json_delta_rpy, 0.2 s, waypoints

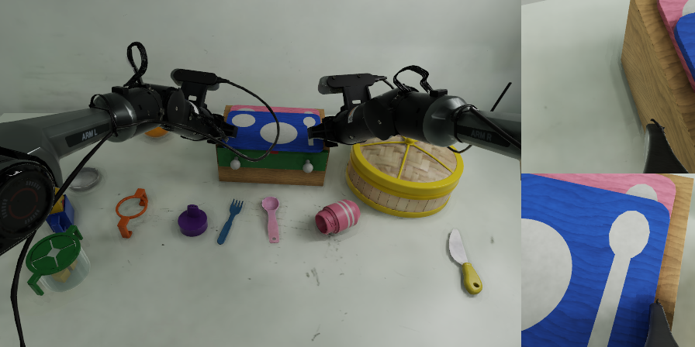R 565 -135 125, 71 15 -68, 20 -98 0, 29. L 580 108 119, 69 -23 -69, -31 -95 1, 30. Camera 12 19 520, 74 -1 -67, -1 -100 1

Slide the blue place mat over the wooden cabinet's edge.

{"right": {"position": {"x": -1.0, "y": 5.1, "z": -7.9}, "rotation": {"roll": 0.0, "pitch": 0.6, "yaw": 0.6}, "grip": 0.30}, "left": {"position": {"x": -1.4, "y": -7.0, "z": -4.0}, "rotation": {"roll": 0.8, "pitch": -0.1, "yaw": -0.6}}}
